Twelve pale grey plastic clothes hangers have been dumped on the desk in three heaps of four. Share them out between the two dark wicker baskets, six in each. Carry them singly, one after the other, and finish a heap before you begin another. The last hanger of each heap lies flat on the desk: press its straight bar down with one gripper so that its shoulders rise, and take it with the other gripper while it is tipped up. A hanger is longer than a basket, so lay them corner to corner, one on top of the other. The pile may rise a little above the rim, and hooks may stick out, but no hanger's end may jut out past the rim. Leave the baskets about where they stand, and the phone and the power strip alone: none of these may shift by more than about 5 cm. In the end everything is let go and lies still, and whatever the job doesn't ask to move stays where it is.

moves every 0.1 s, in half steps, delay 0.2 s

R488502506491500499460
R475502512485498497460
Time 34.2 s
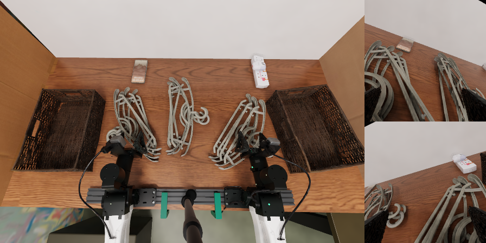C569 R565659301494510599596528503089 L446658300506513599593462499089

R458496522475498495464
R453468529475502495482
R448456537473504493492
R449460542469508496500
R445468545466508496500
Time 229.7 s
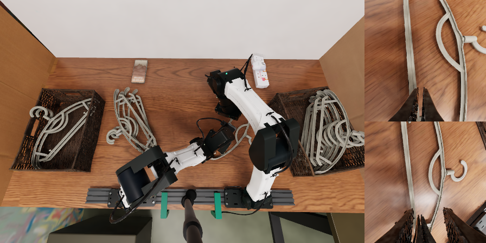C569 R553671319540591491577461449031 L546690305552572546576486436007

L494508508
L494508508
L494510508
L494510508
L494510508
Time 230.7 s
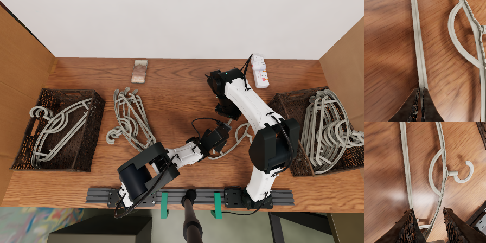C569 R553671319540591491577461449031 L543694307552572546576486436007

L498506499
L498506499
L498506499
L498506499
L498506499
L498506499
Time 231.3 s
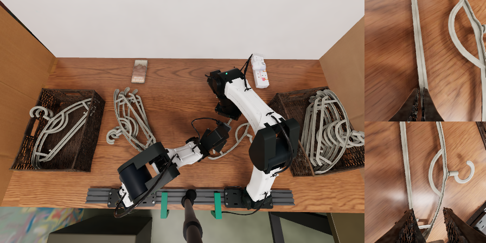C569 R553671319540591491577461449031 L543694308552572546576486436007

L499506497
L499504497
L499504497
L499504497
L499504497
L499504497
L498504499
L499504497
L499504497
L498506499497500498500
L496508499495500494500
L494510501493500493500
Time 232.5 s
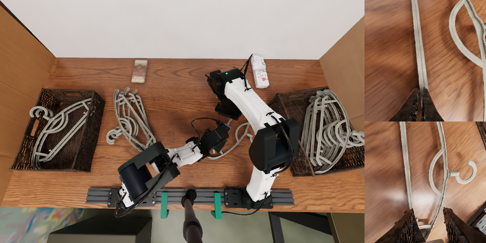C569 R553671319540591491577461449031 L543694308553571546576486436007

L493512500490500493500
L494510498493500495500
L495508497494498498500
L498506496
L498506496
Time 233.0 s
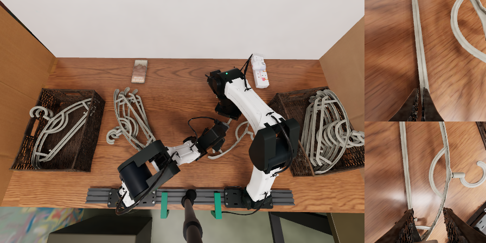C569 R553671319540591491577461449031 L542695308556570545574481436007

L498506496
L498504496
L498504496
L498504496
hold
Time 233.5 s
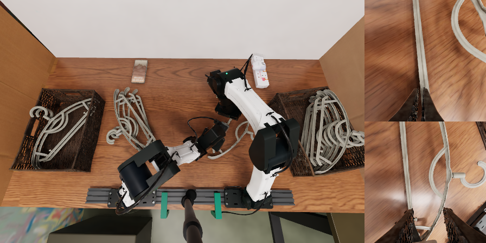C569 R553671319540591491577461449031 L542695309556570545575480437007

hold
hold
R508508496504500505500
R518516491509500511500
R538534473512500518500
R550536459516498526500
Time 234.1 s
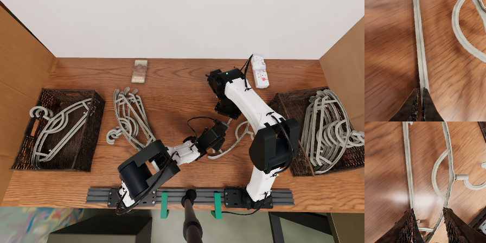C569 R553672321538592493577464448031 L542695309556570545575480437007

R549542461515496525500
R538546463506492519500
R524550465501490516500
R513536470498492510500
R509526477498492506500
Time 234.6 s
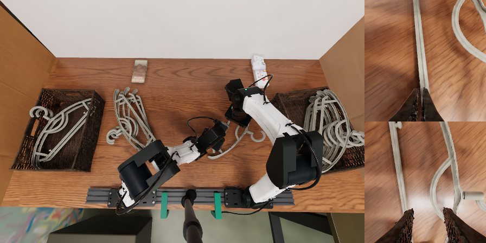C569 R563685318524597504580483442031 L542695309556570544575480437007

R506520485501494506500
R504522483501494503500
R505520482
R503512482
R504512483
